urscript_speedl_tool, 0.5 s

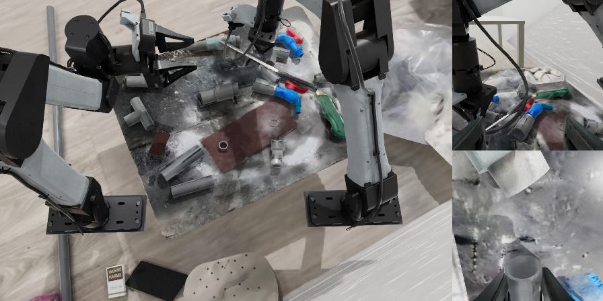R 108 710 520, 0 100 -1, 31 1 95, 24. L -66 544 379, 99 0 14, 14 -3 -99, 59. Camera 731, 2 95 31, 100 -2 0

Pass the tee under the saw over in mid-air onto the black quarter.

speedl(in_tool([0.016, 0.014, -0.080, -0.01, 0.03, 0.00]), a=5) # right
rq_move(255) # right
speedl(in_tool([0.000, 0.000, 0.000, 0.00, 0.00, 0.00]), a=5) # left
rq_move(102) # left
